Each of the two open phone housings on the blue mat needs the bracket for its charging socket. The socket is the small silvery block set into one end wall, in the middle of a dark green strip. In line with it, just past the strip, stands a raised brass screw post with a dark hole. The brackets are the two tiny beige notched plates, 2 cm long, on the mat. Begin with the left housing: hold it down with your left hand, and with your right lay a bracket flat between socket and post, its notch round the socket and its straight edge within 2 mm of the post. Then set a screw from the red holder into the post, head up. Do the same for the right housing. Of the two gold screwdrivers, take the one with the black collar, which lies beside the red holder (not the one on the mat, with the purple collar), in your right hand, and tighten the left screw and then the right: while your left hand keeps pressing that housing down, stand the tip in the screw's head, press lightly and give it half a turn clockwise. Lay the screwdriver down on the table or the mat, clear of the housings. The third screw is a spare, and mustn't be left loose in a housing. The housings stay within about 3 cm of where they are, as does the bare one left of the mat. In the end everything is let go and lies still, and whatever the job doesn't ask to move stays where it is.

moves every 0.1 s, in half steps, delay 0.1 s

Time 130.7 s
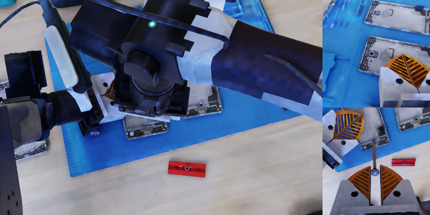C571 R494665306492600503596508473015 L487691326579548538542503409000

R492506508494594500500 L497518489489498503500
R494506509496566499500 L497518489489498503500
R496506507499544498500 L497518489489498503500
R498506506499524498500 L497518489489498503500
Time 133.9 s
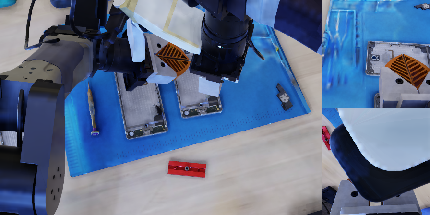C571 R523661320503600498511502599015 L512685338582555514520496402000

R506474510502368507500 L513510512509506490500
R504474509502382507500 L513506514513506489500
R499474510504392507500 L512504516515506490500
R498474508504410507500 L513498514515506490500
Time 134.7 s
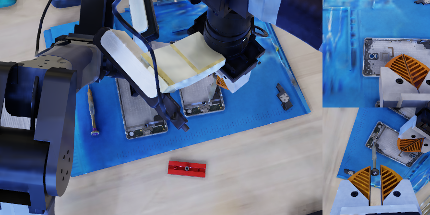C571 R523661322503600498433504574015 L513691338585551513517497402000

R492484500505484505500 L499518502
R492484498505490505500 L498518499
R492486498505492505500 L498518499
R494486498505492505500 L498518501
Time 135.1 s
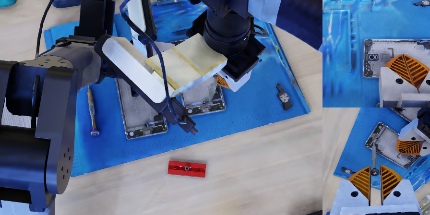C571 R523661322503600498429504571015 L514691338586549513516498401000

R496486499503494505500 L498518501
R496486499503494505500 L498518501
R499484498503494505500 L498518501
R499486498503494505500 L498518501
R499486498503494505500 L498518499
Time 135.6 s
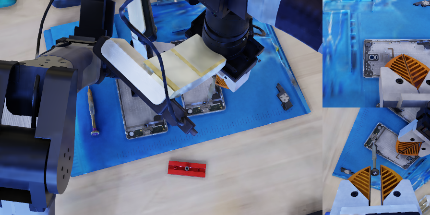C571 R523661322503600498428503570015 L514691338586549513516498401000

R499486498503496505500 L498518501
R499486498503498505500 L496518501
R499488498 L496518499
R499494498 L498518501
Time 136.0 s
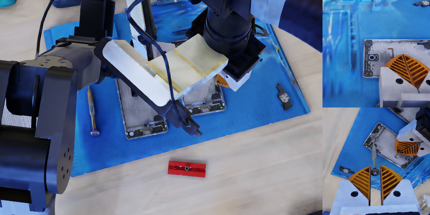C571 R523659322501600500427501568015 L514691338586549513516498401000

L496518499
L496518501
L498518501
L496518499
L496518501
L498518501
R498504501 L496518501
R499506502 L496518501
R501512504498504499500 L498518499
R500518506 L496518499
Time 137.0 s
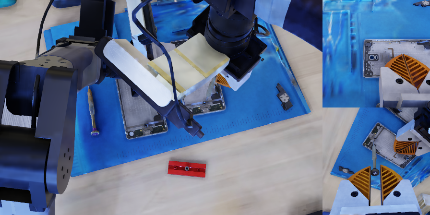C571 R522659322500600500427500568015 L514691338586549513516498401000

R502520507 L496518499
R502522507 L496518499
R502524507 L496518501
R503522505 L496518499
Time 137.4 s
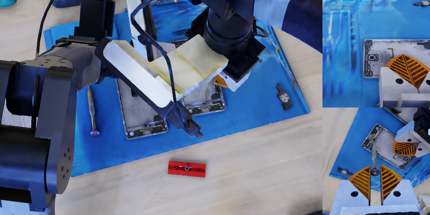C571 R522661322500600500427500568015 L514691338586549513516498401000

R503516505 L498518501
R503512505 L498518499
R503510505 L496518501
R505510503 L496518501
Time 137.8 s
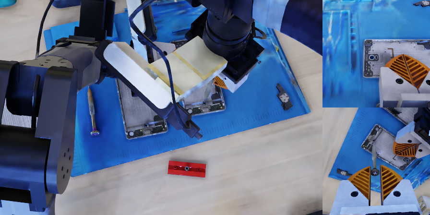C571 R522662322500600500427500569015 L514691338586549513516498401000

R505510503 L498518501
R505510503 L498518501
R503510503 L496518501
R502510501 L496518501
R500506500 L498518499
L496518501
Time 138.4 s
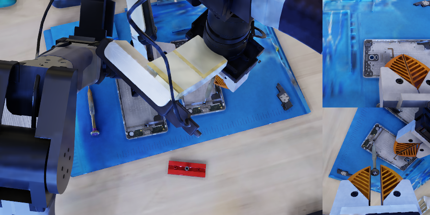C571 R522663323501600499428501569015 L514691338586549513516498401000

L496518501
L498518499
L498518501
L496518501
R499498502 L496518499
R499502504 L496518499
R497504505 L496518501
R497506505 L496518499
R497508505 L498518499
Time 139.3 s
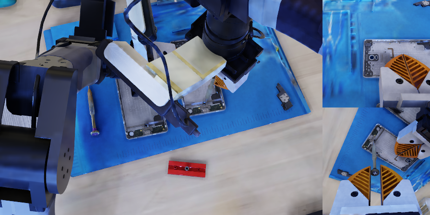C571 R522664323502600499428502569015 L514691338586549513516498401000

R497508503 L496518501
R499510502 L496518501
R502512501 L498518499
R502512501 L496518499
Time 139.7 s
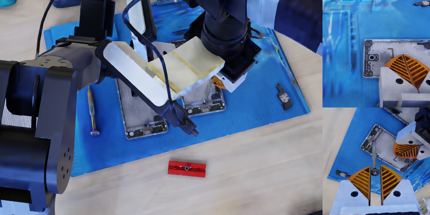C571 R522665323501600499428501569015 L514691338586549513516498401000

R499508502 L496518501
R499506502 L496518501
R499506502 L496518501
R499506502 L498518501
R499506502 L496518499
R499506502 L498518499
R499506502 L498518499
R499506502 L496518499
R500506500502510501500 L496518501
R500506500502518501500 L496518499
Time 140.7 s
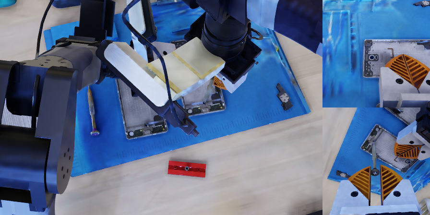C571 R522665323501600499428502570015 L514691338586549513516498401000

R503506497502542501500 L498518499
R503506495502562501500 L496518499
R504506493502588501500 L496518501
R504506491502604501500 L496518499
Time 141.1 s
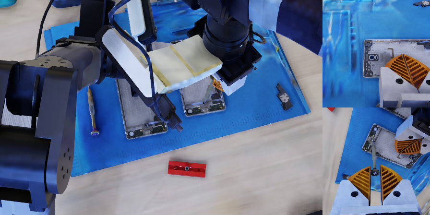C571 R523665323501600499447501585015 L514691338586549513516498401000

R503506490500616500500 L496518499
R503506490501622498500 L498518499
R501506490501626498500 L496518499
R499506487501626498500 L496518499
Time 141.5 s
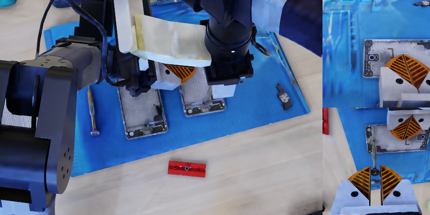C571 R524665321501600498500502600015 L514691338586549513516498401000

R497506489502626499500 L498518499
R497506489503626497500 L496518501
R494506490503626497500 L496518501
R492506492503626497500 L496518499
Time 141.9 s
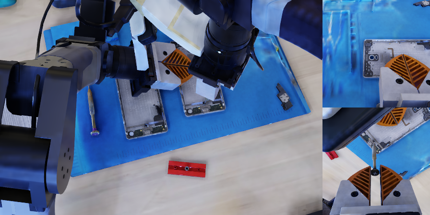C571 R523665319501600498557502582015 L514691338586549513516498401000

R491506494503626497500 L496518501
R491506496503626497500 L498518499
R488506497503626497500 L496518499
R488506499503626497500 L496518499
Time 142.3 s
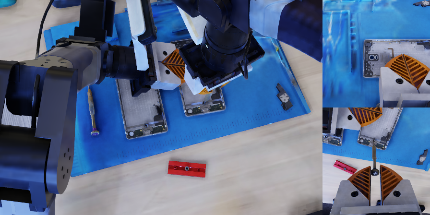C571 R522665318500600498591501542015 L514691338586549513516498401000

R487506501503626497500 L496518499
R489506503503628497500 L496518501
R488506507503628497500 L496518501
R487506511503626497500 L498518499
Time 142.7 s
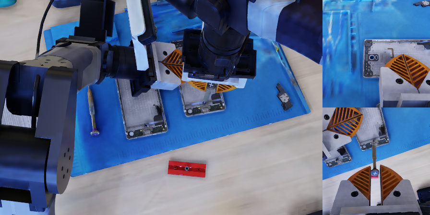C571 R520665317499600498597501476015 L514691338586549513516498401000

R489506512502624494500 L496518499
R490506514502622494500 L498518499
R492506514502608494500 L496518501
R495506513502592494500 L496518499
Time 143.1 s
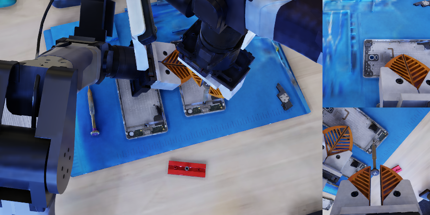C571 R518665318498600498568500426015 L514691338586549513516498401000

R497506510502566494500 L496518499
R500506508502544494500 L496518501
R500506506502524494500 L496518501
R502506507502512492500 L496518499
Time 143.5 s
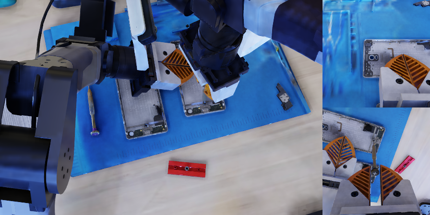C571 R517665319498600498546500411015 L514691338586549513516498401000

R503506505502506492500 L498518501
R503506505502504492500 L498518499
R503506505502502494500 L496518501
R503506505502500494500 L498518499
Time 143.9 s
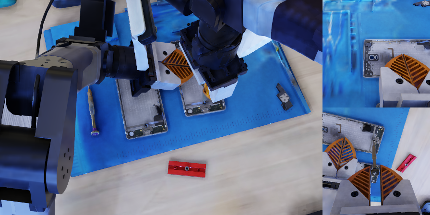C571 R517665319498600498543499410015 L514691338586549513516498401000

R503506505502500494500 L496518499
R503506505502500494500 L496518499
R503506503502500494500 L496518499
R503506503502500494500 L498518499
R503498505502500494500 L496518499
R503488503502500494500 L496518501
R514476508505486489500 L496518501
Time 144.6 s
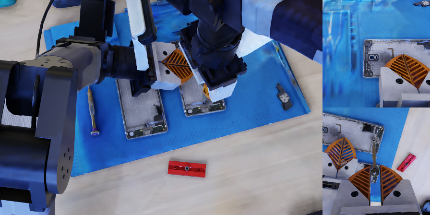C571 R517665319498600498543499410015 L514691338586549513516498401000

R524462510510474484500 L496518501
R551460520522442473500 L498516501
R574464526532414463500 L499514504
R599472534547386454500 L501504511
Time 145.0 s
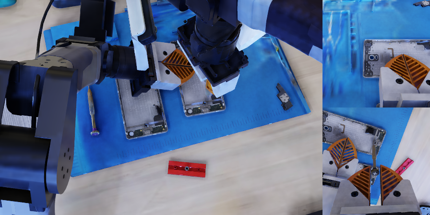C571 R519663321504600501555499416015 L514691338586549513516498401000

R614472540559368456500 L506492518
R608478553569364466500 L505476520
R589484569576366477500 L507460522
R555502572568390485500 L505444522
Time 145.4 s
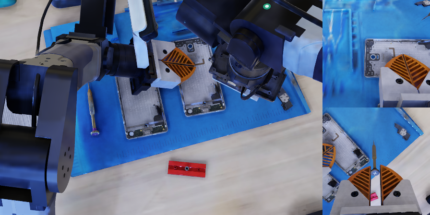C571 R538667320511595530595499470015 L513691339585551513517496402000

R530512576560414491500 L507426520
R498510570547444496500 L490416514509498498500
R484508560537466499500 L471404507512498495500
R481504542526482503500 L436400493514496493500
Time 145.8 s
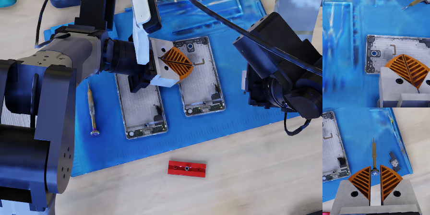C571 R544674324501588547600498502015 L512689338583555511519492402000

R486504529518490503500 L401404484517494492500
R492506514508494502500 L383418471515494491500
R494512500502496501500 L386426462513498491500
R497522489494498500500 L424430466513504489500
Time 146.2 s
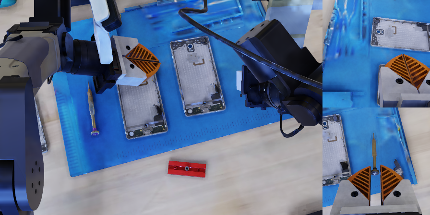C571 R543677326499587549600498506015 L491684336580557519528494404000

R499532479487498501500 L456432470516506488500
R501540473484500500500 L492432483516508486500
R499546471479500501500 L510432494518508486500
R501548473479500501500 L516434502518506486500
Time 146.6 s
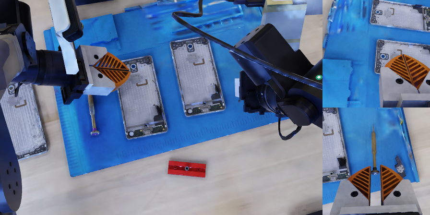C571 R543682323500591543600497507015 L483683332580557519527493404000

R500548475479500503500 L517434507518506486500
R498544483481500503500 L518434509516504486500
R497538487482500504500 L518436509516504488500
R496528493489500503500 L514442510516502488500
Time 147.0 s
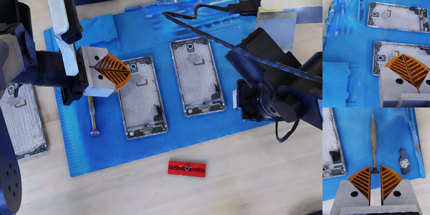C571 R544690319501595531600497506015 L484680332581555519526495404000

R497518495493500502500 L510458509511502490500
R496508499 L506480508506502493500
R498504501 L503494505
L500500506
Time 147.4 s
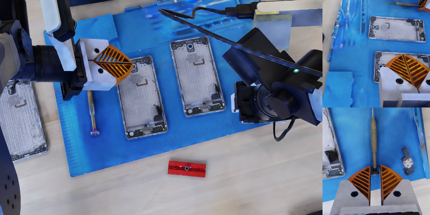C571 R543692319501596528600497506015 L485675332584551521525499403000

L499504504
L499506502
L498508501
L498508501
L498508501
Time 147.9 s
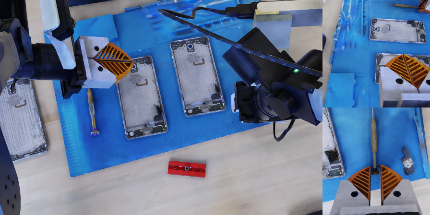C571 R543692319501596528600497506015 L485674333584550522525500403000

L500508500
L499510498
L499508498
L499506498
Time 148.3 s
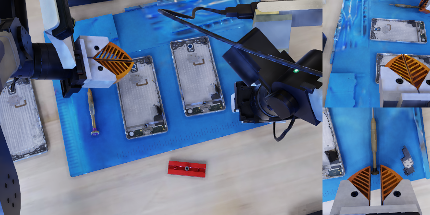C571 R543692319501596528600497506015 L485674333584550521525499403000

hold
hold
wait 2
R498500501501500502517
R498502501499498502517
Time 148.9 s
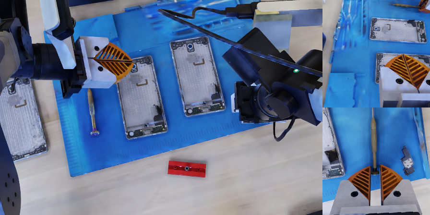C571 R543692319500596528600498506018 L485674333584550521525499403000

R501502502500500500511
R508502502
R508502502
R508502502
R508502502
R508502502
R506490500
R507480498
R508456494
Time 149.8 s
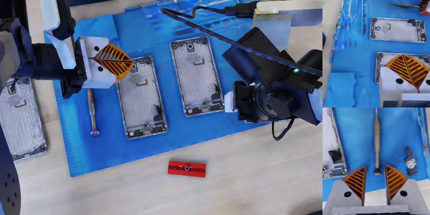C571 R542692319499596528600499507031 L485675333584551521525499403000

R506432493
R499410498506500502500
R495398503509500504500
R496414499507500504500
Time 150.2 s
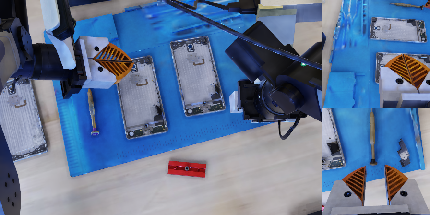C571 R543684317500597526600498507031 L485675333584551521525499403000

R502432494
R503456497
R500468500506500502500
R497472505510500503500
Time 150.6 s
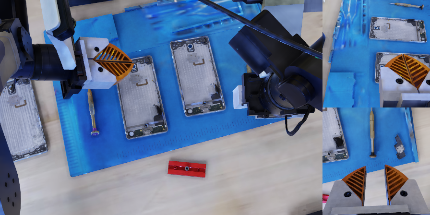C571 R544679315502597524600497507031 L485675333584551521525499403000

R491470510511500505500
R490470514511500505500
R492472514511502505500
R492474514511500505500
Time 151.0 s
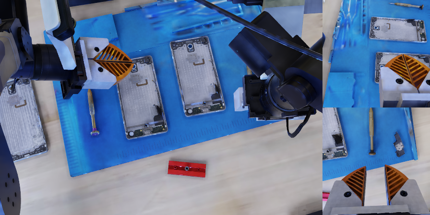C571 R544678315501597524600498507031 L485675333584551521525499403000

R497482512508500502500
R500490508
R502498507
R503500503
